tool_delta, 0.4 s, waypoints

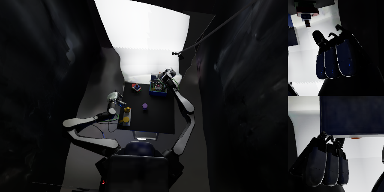R 157 1083 844, -65 48 59, -75 -26 -61, 72, tips 38 121 70, 41 23 77, 23 74 5, 38 72 -9, 49 71 -26. L -177 1122 612, 80 48 37, -42 0 91, 57, tips 32 -114 77, 33 -32 79, 17 -76 7, 31 -76 -4, 42 -80 -24. Camera 1272, 0 86 51, 100 0 0

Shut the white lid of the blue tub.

R543545475500501499507t500500500i500499500 L502514471498500500506t500500500i500499500
